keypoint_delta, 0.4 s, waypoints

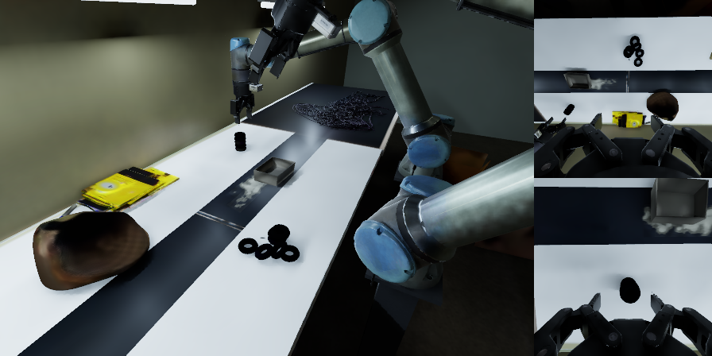R -101 400 1194, 0 100 0, -48 0 -88, 88. L -7 116 622, -40 88 24, -49 2 -87, 87. Camera 536, 0 50 87, 100 0 0

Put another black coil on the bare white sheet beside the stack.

R541477529
